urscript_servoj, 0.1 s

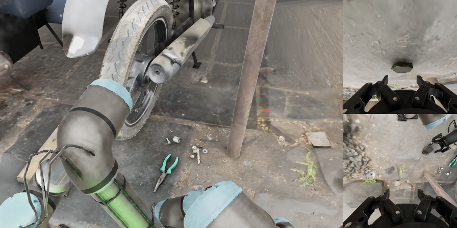R joints 44 -127 107 -93 -70 -41, 369 -477 426, 49 -2 -87, 2 100 -1, 87. L joints 1 -56 119 -189 -56 -38, 295 -206 40, 58 -47 -67, 63 78 0, 88. Camera -334 -100 928, 76 18 -63, 23 -97 0
servoj([0.7737, -2.2185, 1.8757, -1.6199, -1.2295, -0.7120]) # right
rq_move(2) # right
servoj([0.0161, -0.9688, 2.0734, -3.2958, -0.9690, -0.6692]) # left
rq_move(0) # left

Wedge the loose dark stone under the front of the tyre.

rq_move(0) # right
servoj([0.0204, -0.9682, 2.0693, -3.2885, -0.9778, -0.6653]) # left
